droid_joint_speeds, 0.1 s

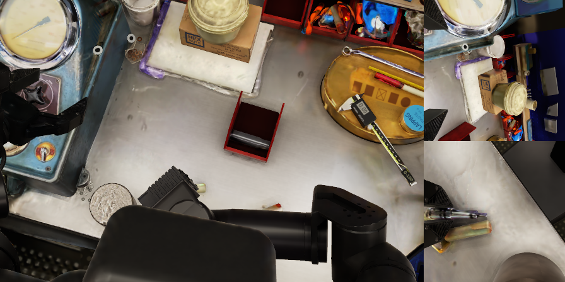R joints -49 -7 106 -94 49 44 81, 256 70 17, 13 -9 -99, 56 83 0, 17. L joints 20 7 28 -152 -14 69 -57, 371 319 271, 77 -26 -58, -30 -95 4, 103. Camera 71 -36 1156, 29 8 -95, 27 -96 0

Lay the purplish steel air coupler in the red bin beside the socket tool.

[-0.01, -0.01, -0.02, 0.01, -0.02, -0.04, -0.01, 0.92, 0.00, 0.00, 0.00, 0.00, 0.00, 0.00, 0.00, 0.00]
